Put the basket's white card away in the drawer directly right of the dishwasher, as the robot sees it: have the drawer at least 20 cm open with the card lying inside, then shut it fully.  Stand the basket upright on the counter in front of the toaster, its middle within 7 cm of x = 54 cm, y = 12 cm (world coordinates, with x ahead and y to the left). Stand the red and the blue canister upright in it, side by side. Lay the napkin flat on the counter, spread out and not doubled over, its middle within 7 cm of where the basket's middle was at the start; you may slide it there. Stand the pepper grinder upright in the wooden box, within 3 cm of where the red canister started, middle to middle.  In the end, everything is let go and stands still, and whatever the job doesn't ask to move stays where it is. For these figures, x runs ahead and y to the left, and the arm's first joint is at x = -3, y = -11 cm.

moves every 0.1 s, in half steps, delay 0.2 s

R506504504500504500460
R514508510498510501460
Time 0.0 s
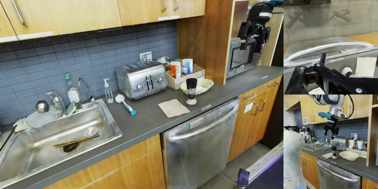C525 R610542397477595477410470468087e655462298

R528518519497520503460
R543526529497530503462
R559536540495542504472
R568542547495550504482
R574546552493554505492
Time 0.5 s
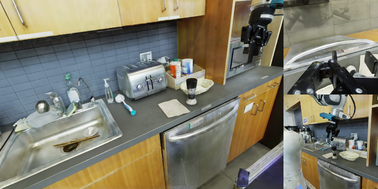C525 R613544400474594478408469476048e654462299

R574548552493556505500
R551534539495540504500
R549534540493542505500
R550534543493546505500
R541526536495538504500
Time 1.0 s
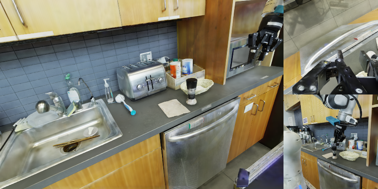C525 R626552408466593484406467504035e651459302

R549530540496540506500
R554532544494546507500
R544524537496538506500
R551528541493540505500
R558530547493544505500
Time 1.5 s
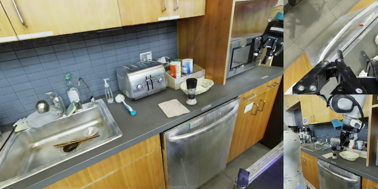C525 R634558414461591490411465528035e649457308

R547522540495536504500
R555526546495540504500
R561530550493546505500
R550522543495538504500
R559526544493540505500
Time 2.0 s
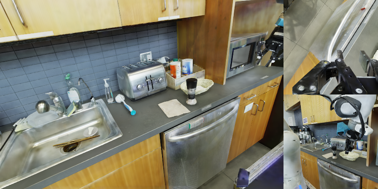C525 R643564420457590497420464548035e648455314

R565530551493544505500
R554522542495536504500
R560528546492540503500
R565532551492544503500
R552524543494536502500
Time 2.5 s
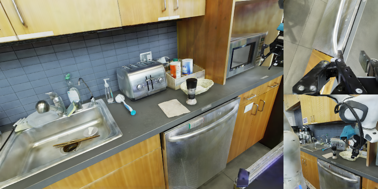C525 R652569426454589505435463566035e648454323

R561530546493538505500
R565534551493542505500
R559528544495538504500
R564538547497536503500
R565546551499534504500
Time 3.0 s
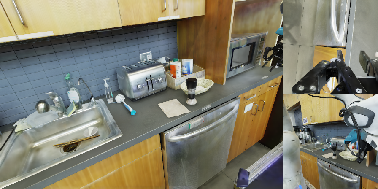C525 R661575433454588513453464580035e647454334

R571552555502534506500
R573562554507526506500
R575570553511520507500
R575576553513516506500
R560560542510510505500
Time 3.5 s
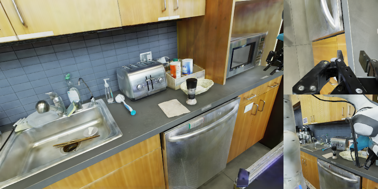C525 R671583440453585524473460588035e645456348

R554562542513502506500
R547562547520498508500
R548570550525496510500
R540558541520496508500
R538566539522490509500
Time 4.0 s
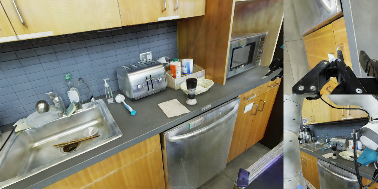C525 R680595447452581534479452585035e645462366

R535570545529486509500
R534568547531484510500
R538578546535484508500
R537578544535484508500
R535572543533484509500
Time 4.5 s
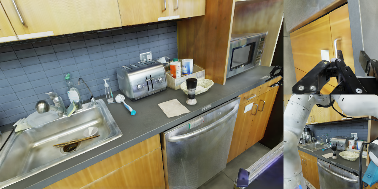C525 R685607452446573543477439576035e650473381

R528550535524488508500
R524540536522490507500
R521530535521492505500
R517524534521494505500
R517522530519494506500
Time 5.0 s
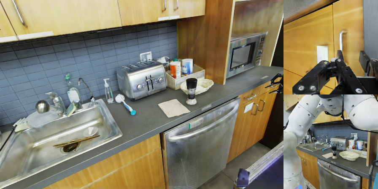C525 R690619455440564548474427564035e659486390

R516520526517496506500
R515512522515498505500
R514510520513498506500
R512508521512498504500
R512508521515498505500
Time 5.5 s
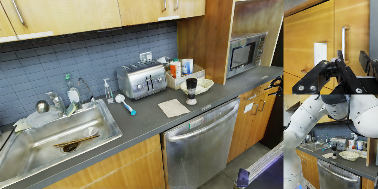C525 R691624457437559551474423558035e664492393

R512510521515498505500
R511506519512498504500
R510502516510498503500
R508496516508500504500
R506492515508500504500
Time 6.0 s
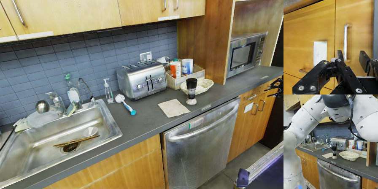C525 R692627458435556552474420554035e666496394

R506490515508500504500
R505492513508502504500
R506494511505502502500
R504498505
hold
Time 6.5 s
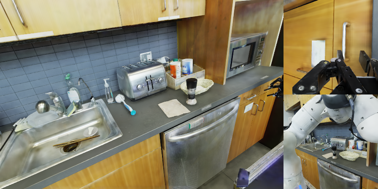C525 R693626460435555553474419552035e667497394

hold
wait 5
R494506507
R487514511
R475530524
R465544532
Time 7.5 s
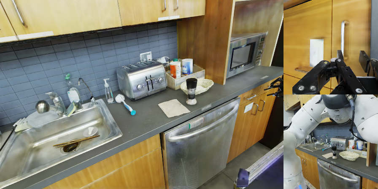C525 R693626461435553554475418551035e668498394

R459556539
R456562542
R459558539496498495500
R463552537498498494500
R471542530498500494500
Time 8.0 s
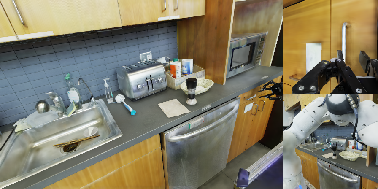C525 R685632467434551554477417550035e667502397

R479536525498500494500
R488526515496500495500
R499518509495500493500
R504512505495500493500
R505510502496502495500
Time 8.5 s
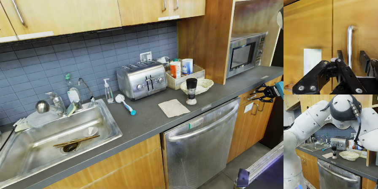C525 R679638472433551554477417550035e665506399

R503508501496502495465
R503510501496502495465
R500508500496500495469
R498506501497500497479
R497502499497500499489
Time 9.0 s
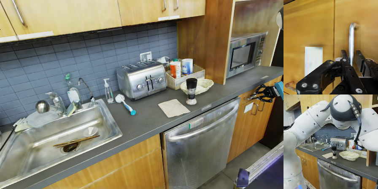C525 R680639472434553554475417551016e665506400

R499502498497500499492
R499502498497500499492
R499502498497500499492
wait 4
R505504485495500498492
R511504472492500496492
R524504444487500494492
R538504418482500492492
R539504415482500492492
R548504397479500489492
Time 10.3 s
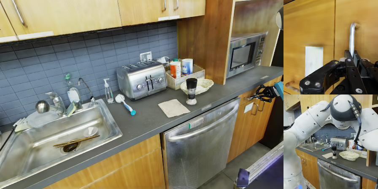C525 R680639472435553554475418551009e665506400

R554504386476500487492
R552504387476500487492
R555504382474502488492
R556504379474502486492
R552504387474502488492
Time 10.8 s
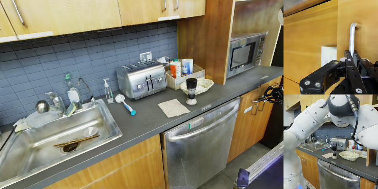C525 R687639460437560549471423557009e665502398

R554504385474502486492
R555504382474500486492
R551504390474500488492
R554504385474500488492
R554504385474502488492
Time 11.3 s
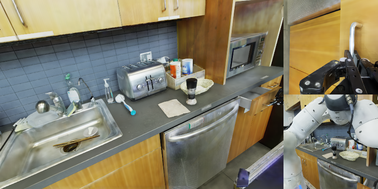C525 R694640444440568542468431565009e665499396

R551504390476502487492
R549504395476502487492
R542504406479502489492
R538504418481500490492
R531504429482500492492
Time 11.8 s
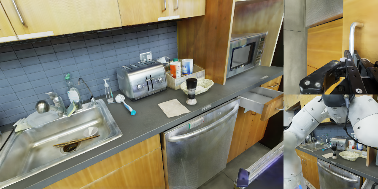C525 R701640430443574535465439571009e666496394

R528504437484500491492
R521504447486500492492
R520504450486500492492
R520502450487500494492
R521502447487500494492
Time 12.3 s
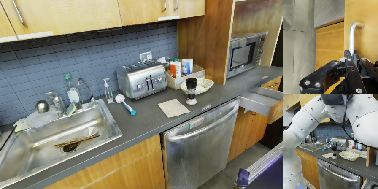C525 R705640424445577532463443574009e666496394

R523502447487500494492
R522502445486502492492
R519502453487502494492
R516502458489502493492
R514502463490500495492
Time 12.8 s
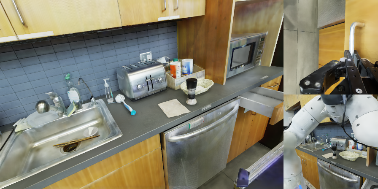C525 R706640421446579530462445575009e666495393

R513502465490500495492
R513502465490500495492
R513502465490500495492
R513502465490500495492
R513502465490500495492
R510502475490500495518
R506502483492500496518
R502500493492500496517
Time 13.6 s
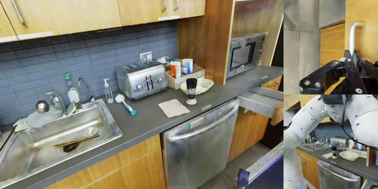C525 R707640420447579530462446575009e666495393

R489496504494500500507
R488496502
R489494500
R498482494
R506468487
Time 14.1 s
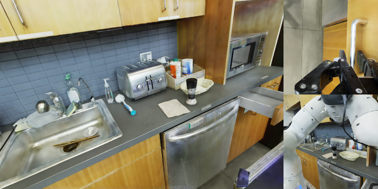C525 R707641421449581528461449577027e665495394

R520440480
R531414474
R532392476
R524378478499502504500
R500386489497502503500
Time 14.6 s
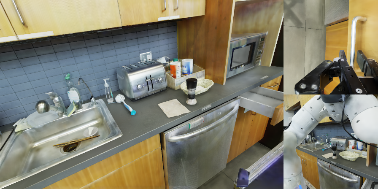C525 R712637419451583526460451578027e664492393

R477396496496502499500
R442412511492504496500
R418424520488504491500
R424444513488504491500
R416448516488504490500
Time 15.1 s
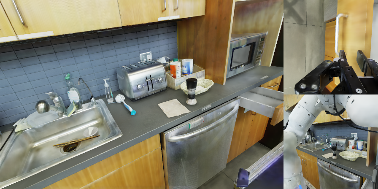C525 R715621421454585526459454579027e660482387

R416450514490506489500
R414446515489506487500
R429454505493506492500
R422452503493504492500
R419454500493504492500
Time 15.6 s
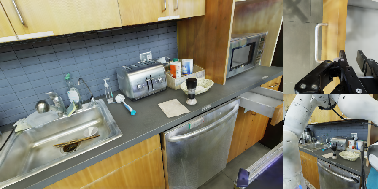C525 R703614429464591520457465583027e647473381

R411452501492504490500
R423458498493504494500
R417460494494502496500
R412462487494502496500
R405460486493502494500
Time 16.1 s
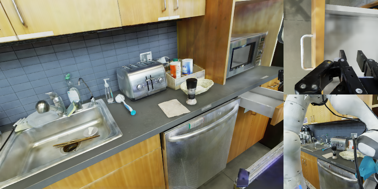C525 R690608434473595516456473586027e638465373

R420466485
R413468483497500499540
R411470477498500501540
R402470476497500499540
R417474477501500502540
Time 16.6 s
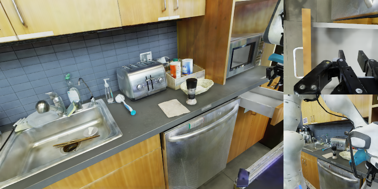C525 R677604436480597512455480587035e636460363

R411474479501500502538
R411474477499500503529
R400472477498498501519
R416476480499498503510
R412474481498498501500
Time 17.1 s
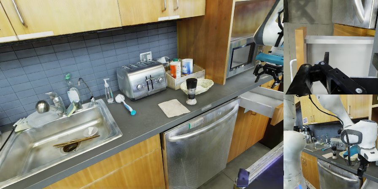C525 R663601435484598510454484587082e639456353

R410474480497498499500
R401474481497498497500
R422478480
R426478478497500499500
R428478477497500497500
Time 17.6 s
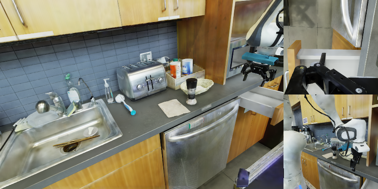C525 R646597436487599508452487587087e642455345

R419476476496500495500
R436480477494500496500
R436480477494498496500
R436478477492498495500
R426474478491498493500
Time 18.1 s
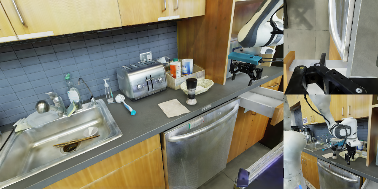C525 R631594436490599508452488587087e641454342

R444476480492500495500
R443474489492500495500
R439474497491500493500
R429470503488500491500
R445476501490498491500
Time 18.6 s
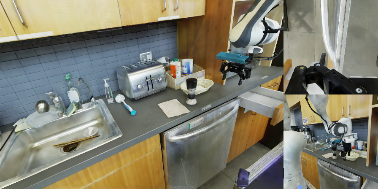C525 R617591436493599507451490587087e639454341

R446480509490500491500
R449484519490500489500
R441484526490500489500
R454488521490500489500
R453490528490502491500
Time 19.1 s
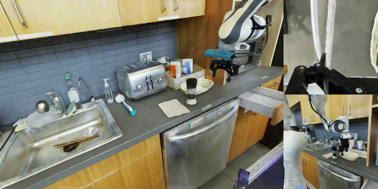C525 R603585439494600506451492587087e635454343

R452488537490502491500
R444484544489504493500
R455490535489504493500
R456490542489504493500
R456490548489504493500
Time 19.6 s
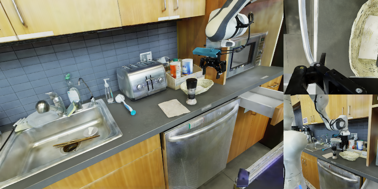C525 R592582447497600505451494587087e629455348

R453488553490504495500
R465490543490504495500
R470494539492504495500
R476494532492504495500
R481494528492504495500
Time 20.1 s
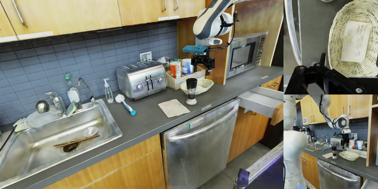C525 R582579456498600504452495587087e622458355

R483494523490502495500
R488496519490502497500
R495498510490502497500
R498498507490502497500
R499498504490502497500
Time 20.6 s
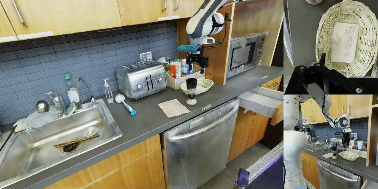C525 R577578462498600504453496588087e617460359

R498496505492502496500
R498496505492502496500
R498498505492502496500
R502498499490502497500
R505500496490502497500
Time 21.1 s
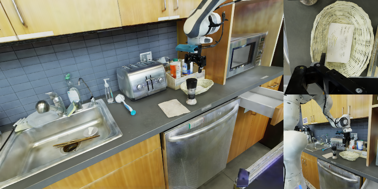C525 R575577465499600504453496588087e615461361

R508500493490502497500
R510500492492502496500
R509500490492502496500
R511500490492502496500
R510500492493502498500
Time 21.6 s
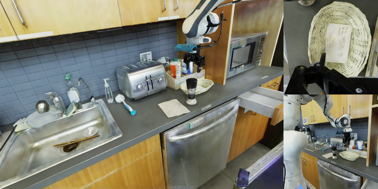C525 R574577466499600503453497588087e614462362

R508500497
R506500500
R505502502
hold
hold
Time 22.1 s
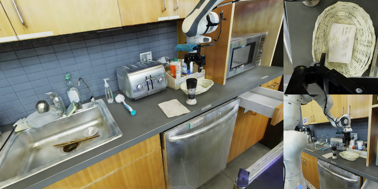C525 R575577465500600500454500589087e614462363

hold
hold
hold
hold
hold
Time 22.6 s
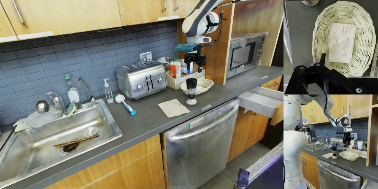C525 R575577465500600500454500589087e614462363

hold
R504514501
R507528502502502499500
R515556505503504501500
R518580508504506501500
R518574508504506501500
R519582506504506501500
R517584506505506502500
